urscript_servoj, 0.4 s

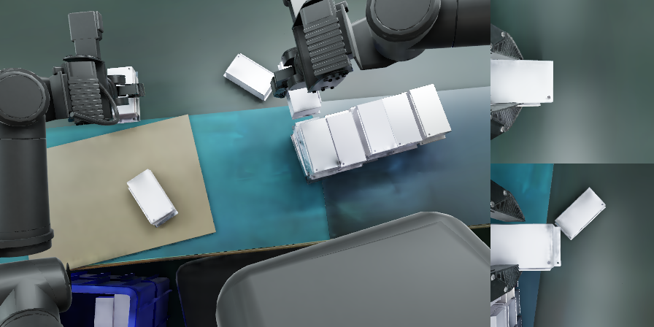R joints -95 -43 111 -113 -157 15 -66, 401 -109 149, 14 0 -99, 2 -100 0, 52. L joints -29 26 -15 -88 86 83 58, 496 232 56, 34 -3 -94, -10 -99 0, 52. Camera 148 47 867, 18 -4 -98, -21 -98 0
servoj([-1.6502, -0.7463, 1.9389, -1.9683, -2.7474, 0.2592, -1.1601]) # right
rq_move(132) # right
servoj([-0.5107, 0.4571, -0.2620, -1.5315, 1.5050, 1.4495, 1.0104]) # left
rq_move(132) # left

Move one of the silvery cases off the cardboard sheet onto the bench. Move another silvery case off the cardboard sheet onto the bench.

servoj([-1.6888, -0.7480, 1.9412, -1.7341, -2.7490, 0.4808, -1.0734]) # right
rq_move(165) # right
servoj([-0.5600, 0.3893, -0.3630, -1.4005, 1.4270, 1.2738, 0.9891]) # left
rq_move(165) # left
